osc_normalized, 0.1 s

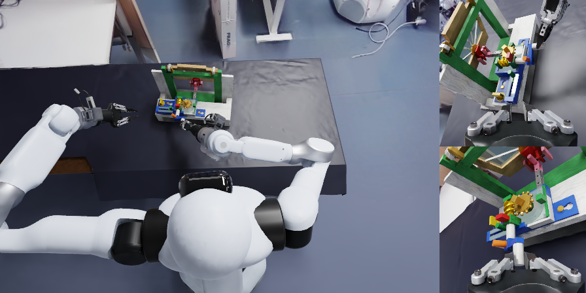R 462 107 143, 61 50 -62, -13 -70 -70, 16. L 488 286 213, 38 -58 -73, -90 -6 -42, 19. Camera -28 -21 1167, 34 -2 -94, -9 -100 -1

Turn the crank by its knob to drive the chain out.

[0.001, -0.004, -0.010, 0.000, 0.000, 0.000, 1.00, 0.000, 0.000, 0.000, 0.000, 0.000, 0.000, 0.55]
